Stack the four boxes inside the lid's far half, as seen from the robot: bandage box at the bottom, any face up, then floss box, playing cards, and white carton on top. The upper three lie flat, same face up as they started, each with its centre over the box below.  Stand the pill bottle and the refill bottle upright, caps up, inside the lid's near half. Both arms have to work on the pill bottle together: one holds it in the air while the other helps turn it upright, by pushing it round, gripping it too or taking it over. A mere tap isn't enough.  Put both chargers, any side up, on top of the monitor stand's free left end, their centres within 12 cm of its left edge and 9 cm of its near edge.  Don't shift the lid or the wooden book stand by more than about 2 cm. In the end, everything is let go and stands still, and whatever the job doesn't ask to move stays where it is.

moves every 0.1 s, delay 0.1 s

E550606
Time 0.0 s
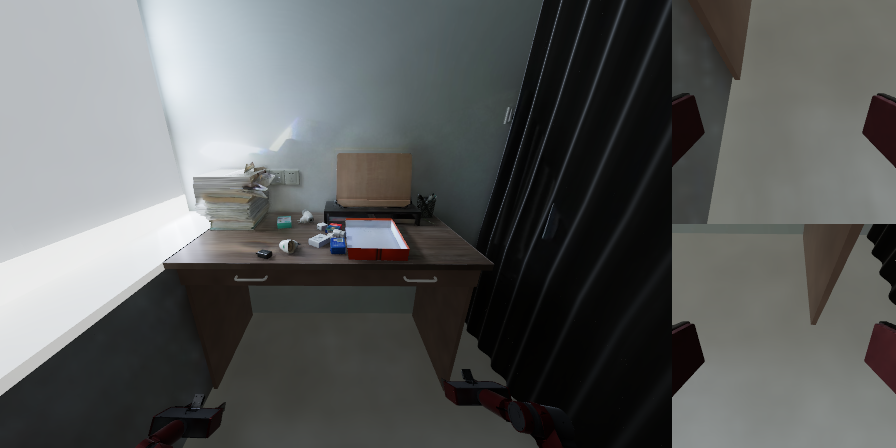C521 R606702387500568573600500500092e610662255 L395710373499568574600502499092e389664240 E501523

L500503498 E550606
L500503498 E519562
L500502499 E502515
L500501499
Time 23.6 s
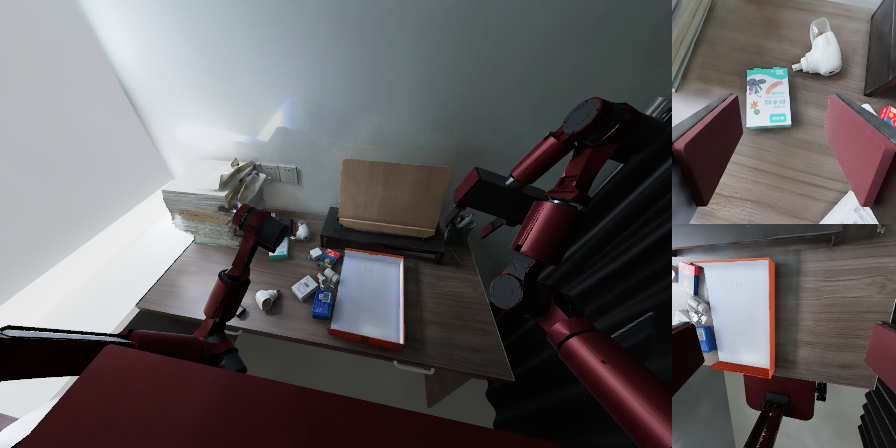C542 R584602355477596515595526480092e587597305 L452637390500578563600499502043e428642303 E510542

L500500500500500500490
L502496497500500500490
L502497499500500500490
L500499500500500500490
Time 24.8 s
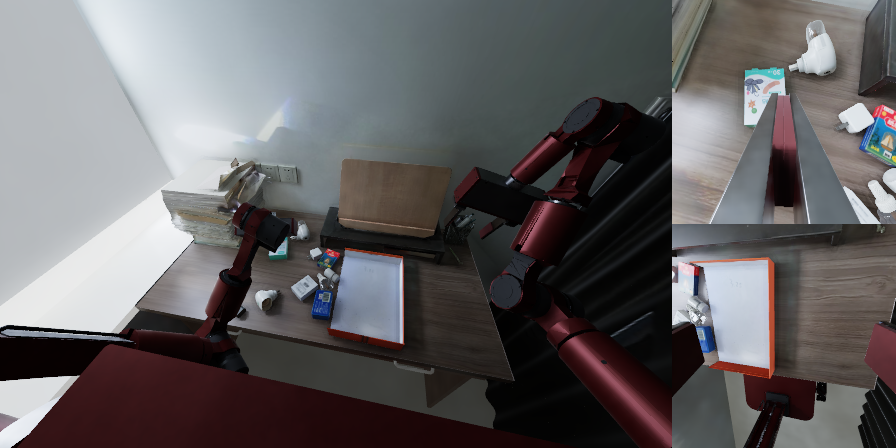C542 R584602355477596515595526480092e587597305 L452637389499578563600499502000e429642303 E510542

L497511503500499500540
L496513503500499500540
L496513503500499500540
L496513503500499500533
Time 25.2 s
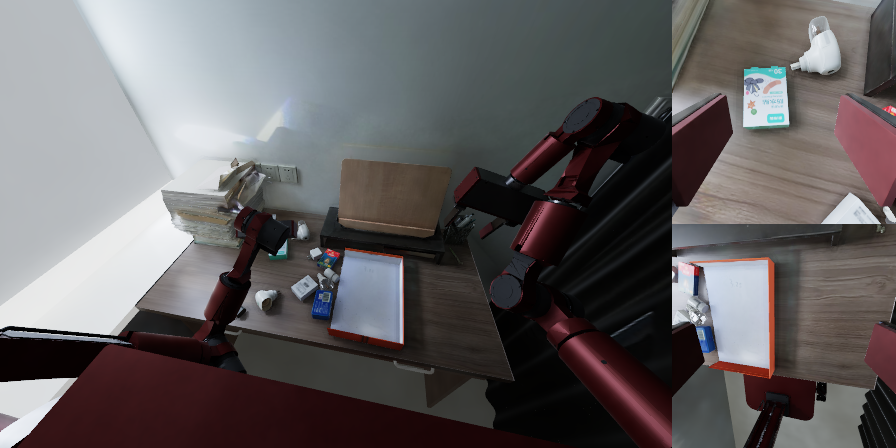C542 R584602355477596515595526480092e587597305 L452640390499578563600499503068e428644301 E510542

L496512502500500500516
L496512502
L496512503500499500500
L496512503
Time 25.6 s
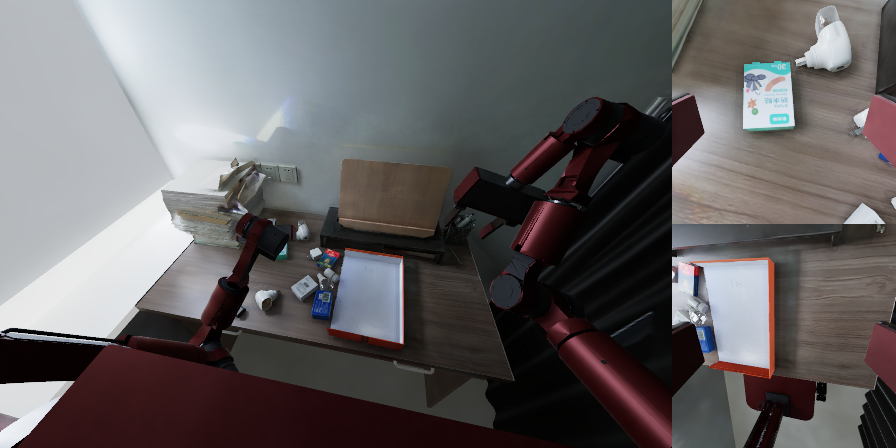C542 R584602355477596515595526480092e587597305 L450645392499578563600499504092e425646299 E510542

L496512502
L496511502499499501500
L497510502
L498507502
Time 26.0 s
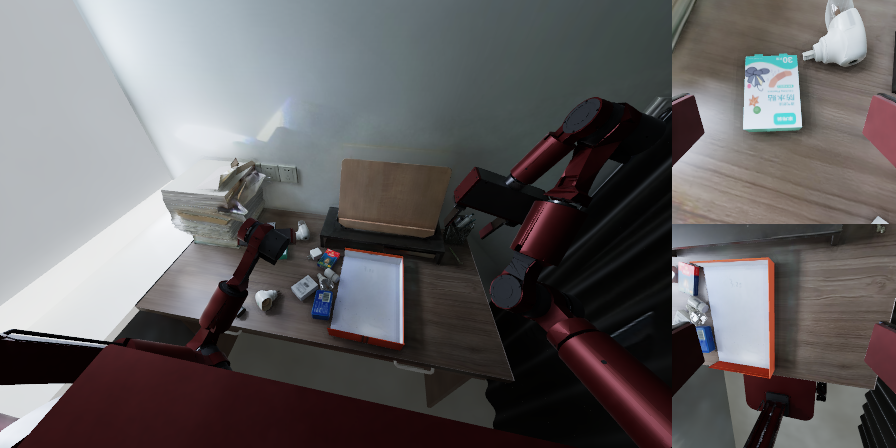C542 R584602355477596515595526480092e587597305 L449650393498578563600499505092e423647297 E510542

L498506502
L498506501
L498506501
L498506501500499500500
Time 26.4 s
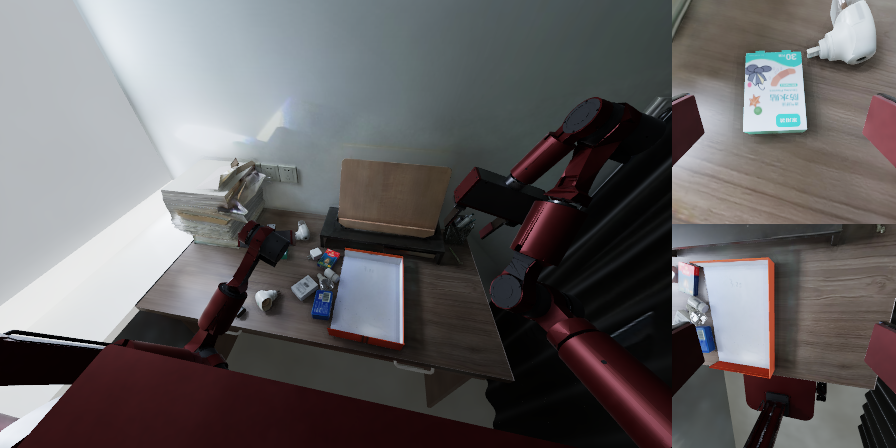C542 R584602355477596515595526480092e587597305 L448653394497578563600500505092e422648296 E510542

L498506501
L499505501
L499504501
L498503501
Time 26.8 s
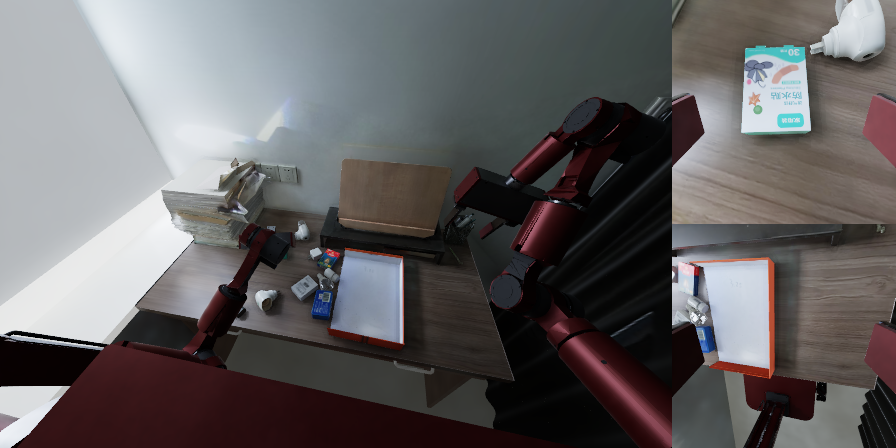C542 R584602355477596515595526480092e587597305 L447656394497578563600499506092e421648295 E510542

L498503501
L499503501
L499503500
L499502500
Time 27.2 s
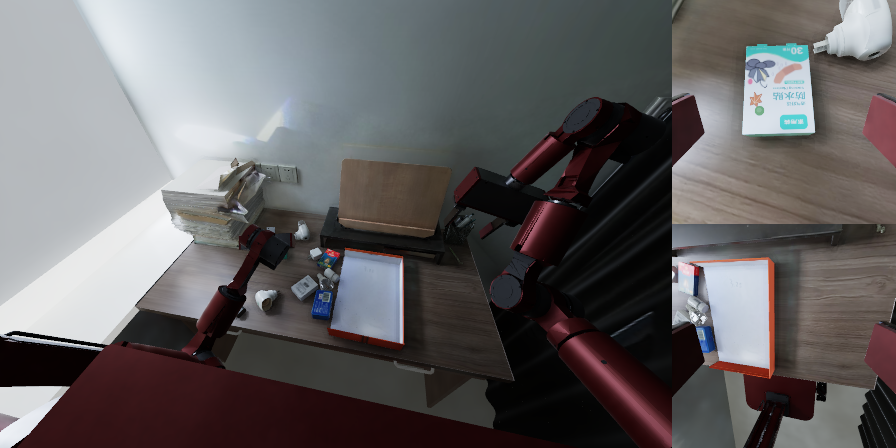C542 R584602355477596515595526480092e587597305 L447657395497578563600500506092e421649295 E510542

L499502501
L499502501
L499502501
L500503500500499500500
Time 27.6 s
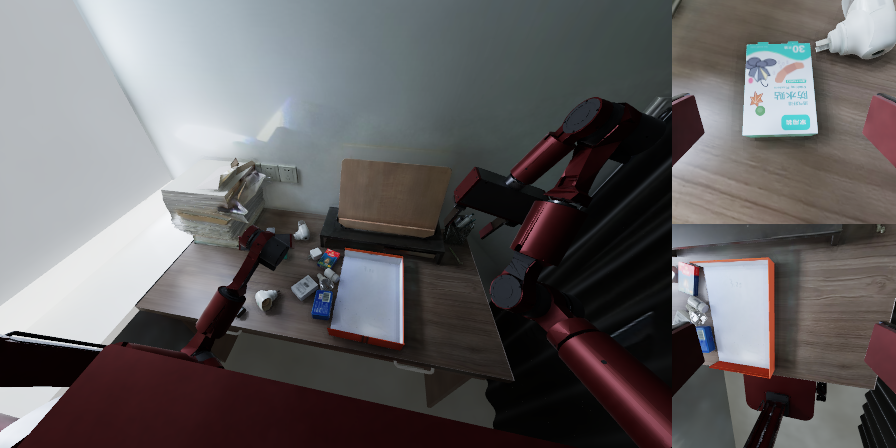C542 R584602355477596515595526480092e587597305 L446658395497578563600500506092e420649294 E510542

L500503500
L499502500
L499502501
L499502501
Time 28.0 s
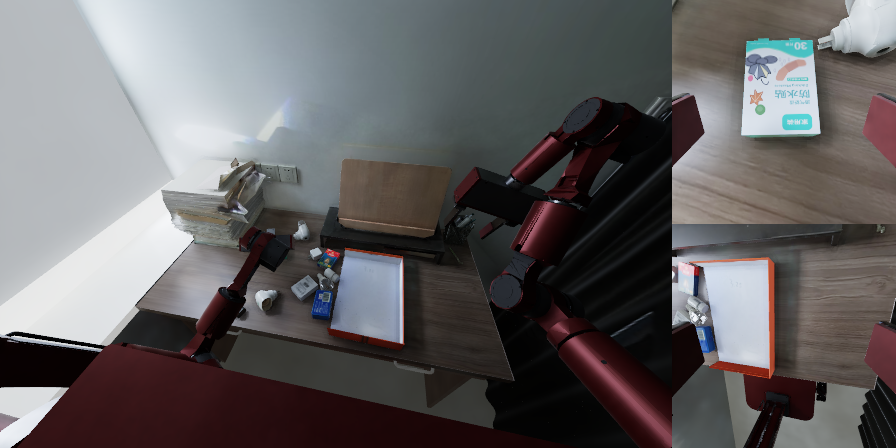C542 R584602355477596515595526480092e587597305 L446659395496578563600499507092e420649294 E510542

hold
hold
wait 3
L499505503
L498510507500499500500
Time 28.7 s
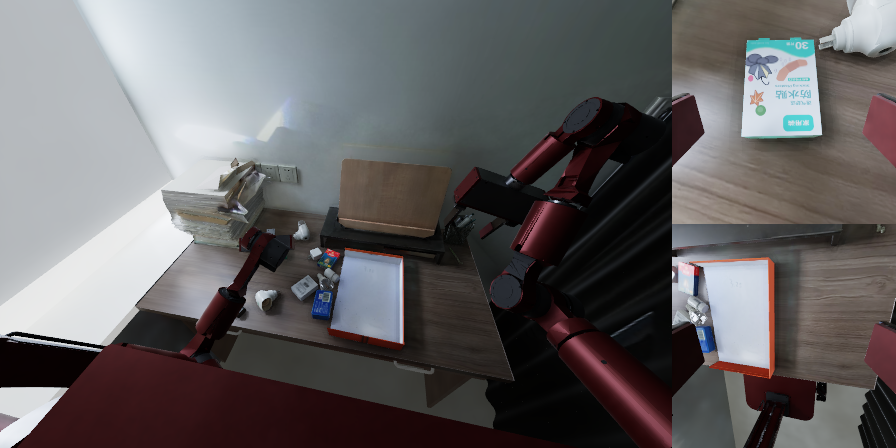C542 R584602355477596515595526480092e587597305 L446660396496578563600499507092e420649294 E510542

L498511508
L499511508
L498510508500499500500
L498509507
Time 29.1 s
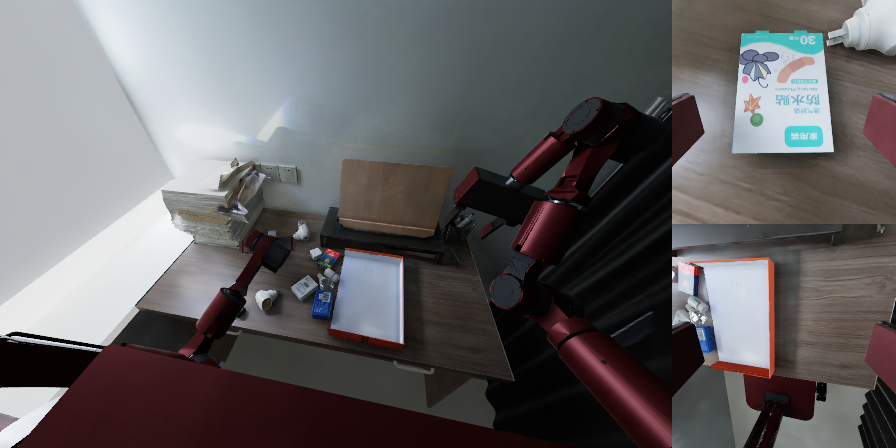C542 R584602355477596515595526480092e587597305 L445665399495578562600500508092e419649294 E510542

L499510508
L499510509
L499510509
L499506505
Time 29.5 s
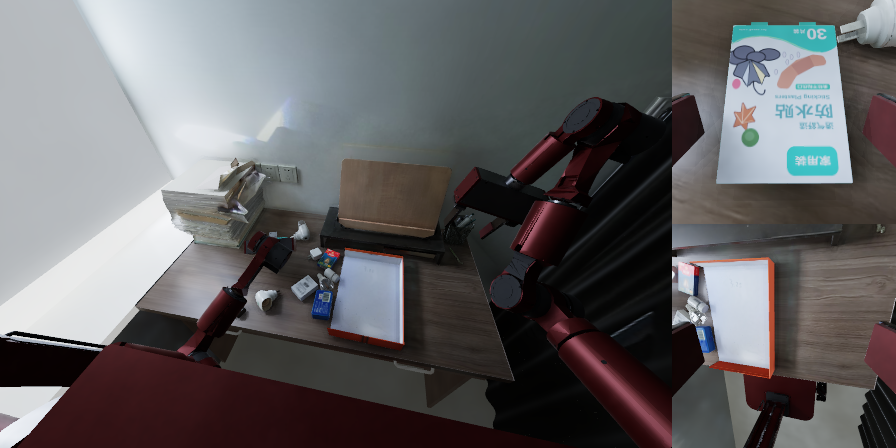C542 R584602355477596515595526480092e587597305 L445670402495578562600500508092e418649294 E510542

L500504504
L499507506
L499504504500500500493
L500500501500500500493
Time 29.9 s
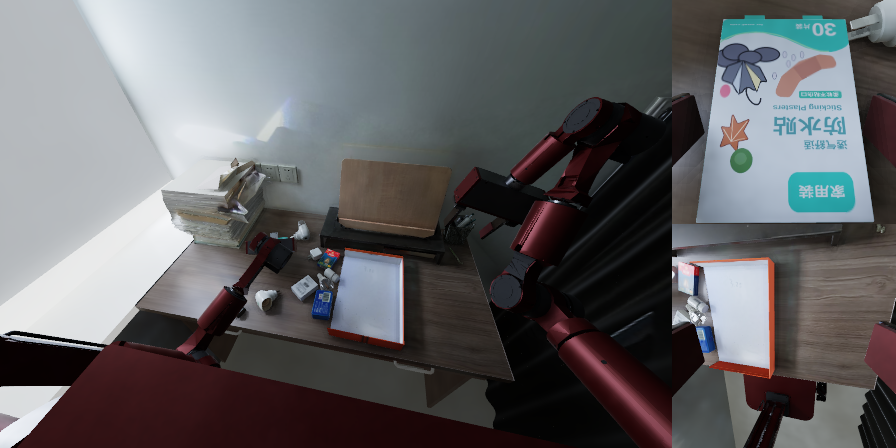C542 R584602355477596515595526480092e587597305 L445673404495578562600500508089e417649295 E510542

L500499500500500500487
L500499500500500500487
L500499500500500500487
L500500500500500500487
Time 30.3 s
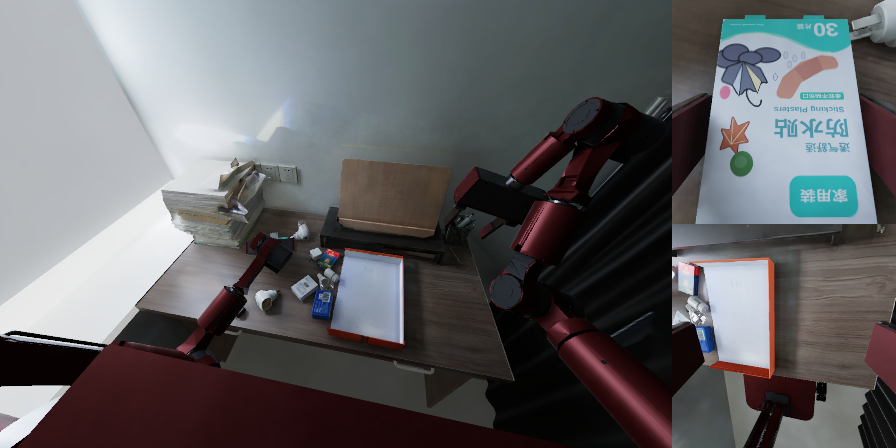C542 R584602355477596515595526480092e587597305 L445673404495578562600500508069e417649295 E510542

L500500500500500500487
L501499500500500500487
L500499500500500500487
L500500500500500500493
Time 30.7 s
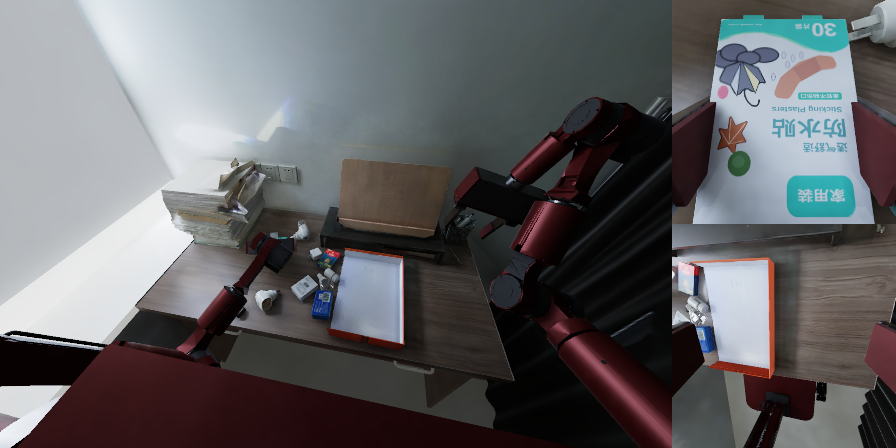C542 R584602355477596515595526480092e587597305 L445673404495578562600500508059e417649295 E510542

L500500500500499500493
L502480485500500500493
L503461470
L518458478
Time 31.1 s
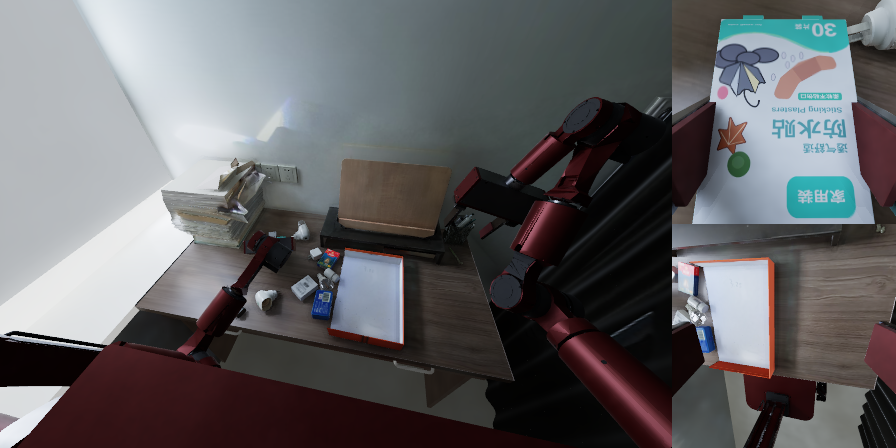C542 R584602355477596515595526480092e587597305 L445667400495578562600499509059e419649295 E510542

L534459490
L539457494
L539457494
L538457494
